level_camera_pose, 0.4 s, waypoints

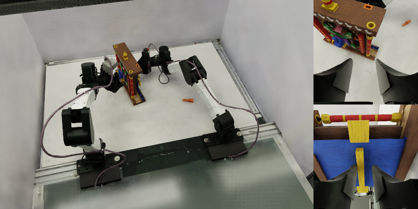R -123 1044 1098, -98 0 -18, 0 100 -1, 31. L -193 941 896, 63 34 70, 75 0 -67, 50. Camera 1148, 0 78 62, 100 0 0
R469761524402500482500600499031 L452735474563534570575500433050

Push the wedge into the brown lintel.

R488752532401514506511593465042
